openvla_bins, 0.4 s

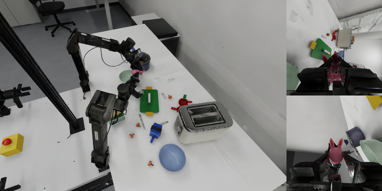R -46 -134 933, 37 -79 48, -41 32 85, 44. L -13 -169 947, 66 75 -6, 22 -27 -94, 14. Camera 798, 0 -63 -78

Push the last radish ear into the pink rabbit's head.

129 128 128 128 128 128 0 128 127 128 129 128 130 85
